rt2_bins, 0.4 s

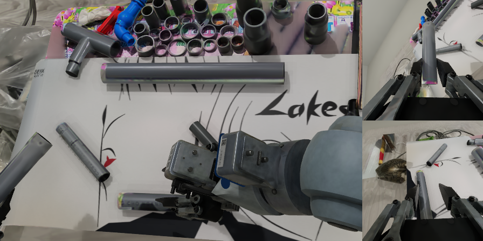R 467 14 74, 34 69 -63, 89 -45 -1, 41. L 506 209 155, 76 -34 -55, -65 -45 -62, 25. Camera 276 -103 705, 40 10 -91, -25 -94 -22

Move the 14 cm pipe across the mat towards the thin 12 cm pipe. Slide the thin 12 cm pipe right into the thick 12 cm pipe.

0 146 158 128 134 129 98 148 128 128 128 128 128 128 255
